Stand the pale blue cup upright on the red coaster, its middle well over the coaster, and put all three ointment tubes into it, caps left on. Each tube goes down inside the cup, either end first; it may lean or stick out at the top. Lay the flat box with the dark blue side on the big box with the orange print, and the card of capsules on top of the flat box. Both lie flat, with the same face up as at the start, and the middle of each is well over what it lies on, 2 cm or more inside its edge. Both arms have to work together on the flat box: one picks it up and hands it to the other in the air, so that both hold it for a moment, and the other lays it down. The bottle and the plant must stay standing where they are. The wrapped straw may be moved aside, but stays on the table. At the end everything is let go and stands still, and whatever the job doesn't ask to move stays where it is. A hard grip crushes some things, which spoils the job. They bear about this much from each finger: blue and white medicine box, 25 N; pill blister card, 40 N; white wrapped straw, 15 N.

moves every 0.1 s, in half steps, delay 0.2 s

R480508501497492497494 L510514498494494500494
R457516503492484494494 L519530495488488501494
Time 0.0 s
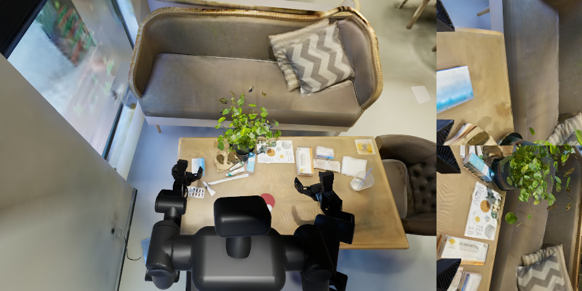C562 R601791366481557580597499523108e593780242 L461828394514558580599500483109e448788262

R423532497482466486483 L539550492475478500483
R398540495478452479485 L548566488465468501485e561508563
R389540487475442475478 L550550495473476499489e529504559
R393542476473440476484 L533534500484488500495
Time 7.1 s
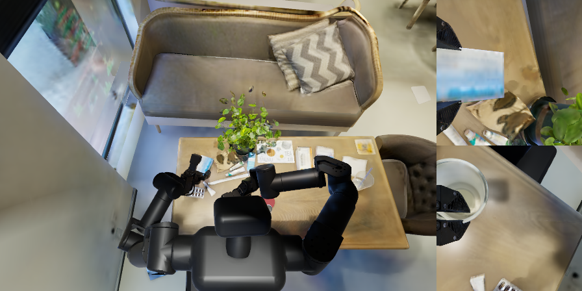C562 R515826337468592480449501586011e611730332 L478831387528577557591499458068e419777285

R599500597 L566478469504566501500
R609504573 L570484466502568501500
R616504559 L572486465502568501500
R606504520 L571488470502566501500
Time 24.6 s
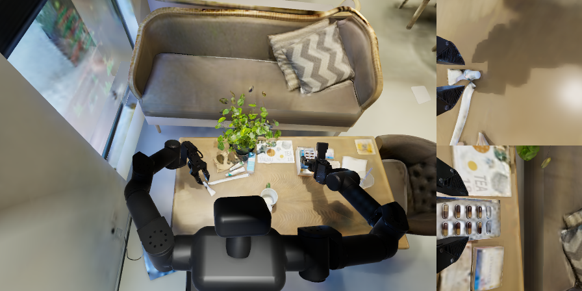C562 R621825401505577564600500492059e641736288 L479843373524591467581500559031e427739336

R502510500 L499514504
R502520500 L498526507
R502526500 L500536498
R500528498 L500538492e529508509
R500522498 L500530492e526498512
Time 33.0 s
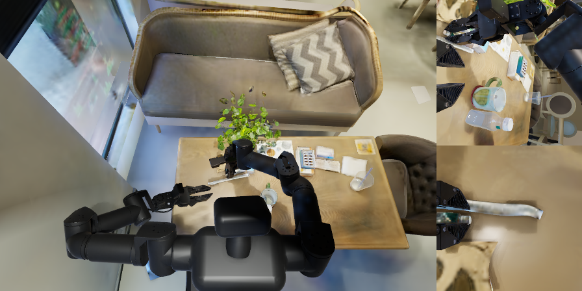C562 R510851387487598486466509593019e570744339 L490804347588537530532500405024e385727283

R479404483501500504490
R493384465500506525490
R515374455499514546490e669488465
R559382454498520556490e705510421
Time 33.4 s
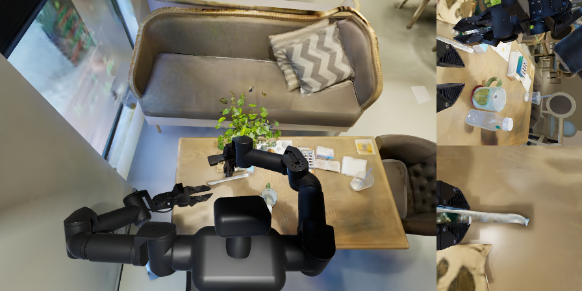C562 R508836382483597485466508594019e580738340 L490804347588537530532500405024e385727283

R575394444495522563490
R599414442493524564490
R606422444493524564490
R615438442493524564490
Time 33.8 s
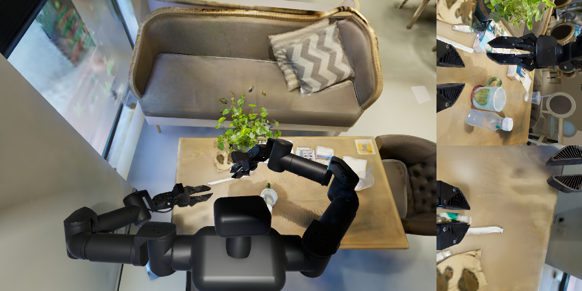C562 R518812373443581488477499597019e616737324 L490804347588537530532500405024e385727283

R621448438493526564490
R625466433491526560490
R626478429491524556490e533494403
R604510430492516541490
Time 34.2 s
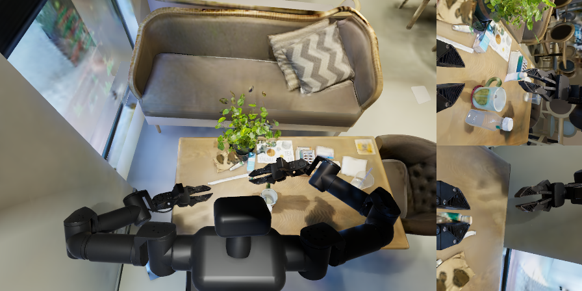C562 R539796361410544498495495600019e638734296 L490804347588537530532500405024e385727283

R581534438491512531490
R540558463494508518490
R514586480496504507490
R500592492
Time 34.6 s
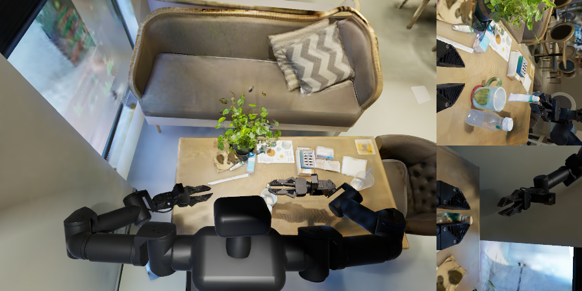C562 R557797350402516507507498600019e641737285 L490804347588537530532500405024e385727283

R501598496
R500580498
R498562499
R500542500e472540497
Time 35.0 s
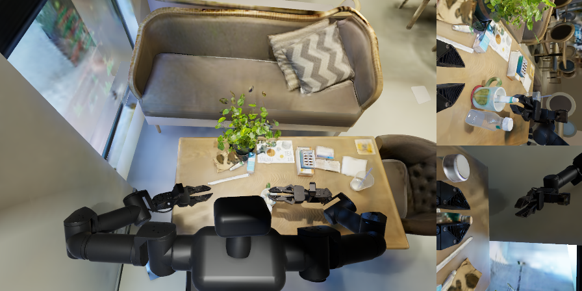C562 R558814348401514508508499600019e634750287 L490804347588537530532500405024e385727283

R500530500e478532495
R502514501500502500514
R502506501500502500513
R500500502500500500511
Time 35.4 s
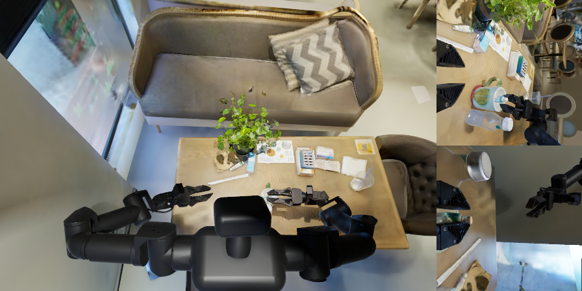C562 R558822348401514508508500600020e629758288 L490804347588537530532500405024e385727283

R500500502500500500505
hold
hold
hold
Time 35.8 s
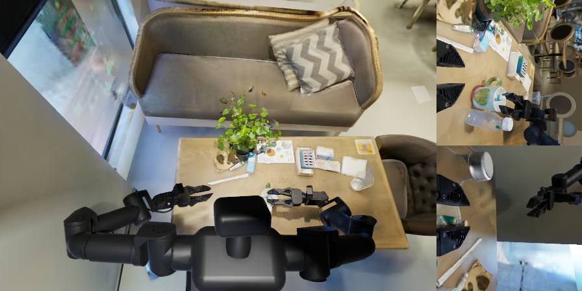C562 R558822348401514508508500600031e629758287 L490804347588537530532500405024e385727283

hold
R518488498
R534478497
R539472507500498494500
R528472513503496489500
R495472545509492477500
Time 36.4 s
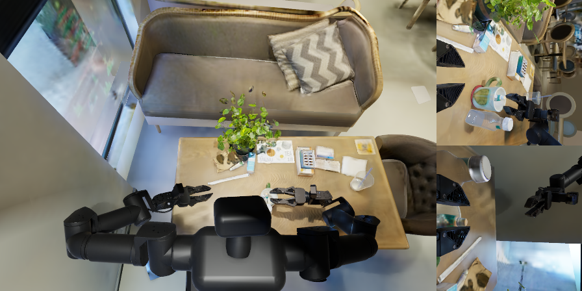C562 R562820348401515508508500600031e631756287 L490804347588537530532500405024e385727283

R466480570512488466500
R434484591518482456500
R417496597520480448500
R406504592523478445496
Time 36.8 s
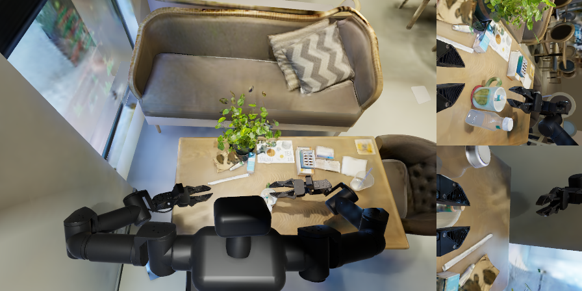C562 R560818357406535502500495600031e634748292 L490804347588537530532500405024e385727283

R403510582523476443500
R404524570521476443500e439518584
R401528566521476443500e416526593
R398540563519478444500
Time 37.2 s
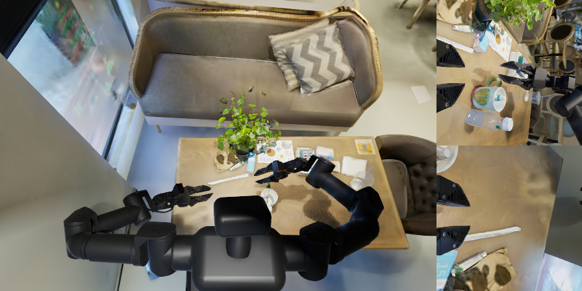C562 R544824374430571496481486597028e628745306 L490804347588537530532500405024e385727283

R396548561519474444500
R403558558517476446500
R413562555514480451500
R436548541510486465500
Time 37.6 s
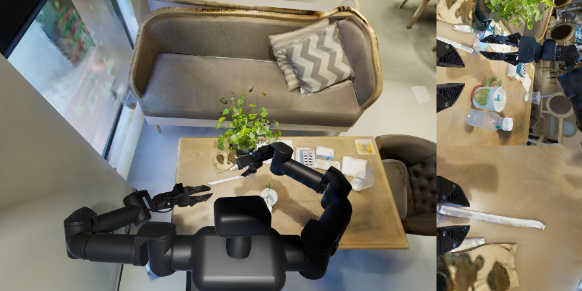C562 R526834387466594498460487591028e607749325 L490804347588537530532500405024e385727283

R458534531507492478500
R486518518505498488500
R497506505
hold
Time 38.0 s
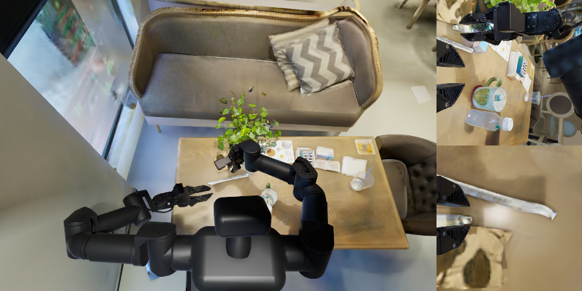C562 R514843394487599502450491586028e583749335 L490804347588537530532500405024e385727283

hold
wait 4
R500512502
R501524504
R500534500
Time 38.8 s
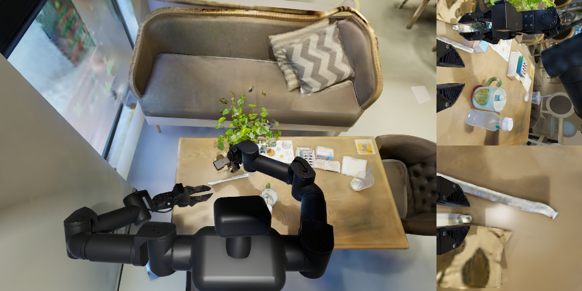C562 R514844395488599503450491586028e581750335 L490804347588537530532500405024e385727283

R499540494
R500532494
R500522494
R501512496498498500472
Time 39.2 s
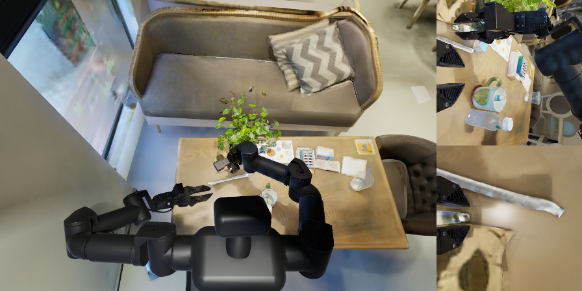C562 R514849396488599504450490586028e579751335 L490804347588537530532500405024e385727283

R499508496498498500472
R501508496498500500480
R501506496498500499489
R501506496500500498489
